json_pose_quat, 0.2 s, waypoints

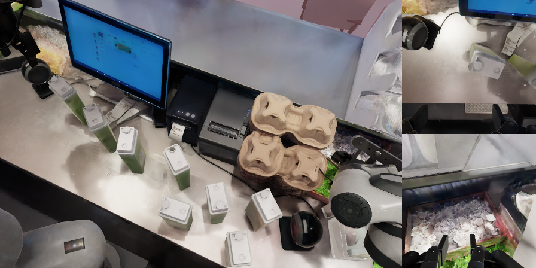R 565 -271 136, 70 -25 -67, -29 -96 4, 34. L 385 693 305, -20 0 -98, 1 -100 0, 89. Camera 105 27 906, 41 18 -89, 41 -91 0
{"right": {"position": [0.565, -0.271, 0.136], "rotation": [0.080, 0.904, -0.126, 0.401], "gripper": 0.034}, "left": {"position": [0.385, 0.693, 0.305], "rotation": [0.001, 0.995, 0.003, -0.099], "gripper": 0.089}}

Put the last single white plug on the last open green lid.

{"right": {"position": [0.607, -0.267, 0.103], "rotation": [0.049, 0.901, -0.108, 0.418]}, "left": {"position": [0.385, 0.693, 0.306]}}
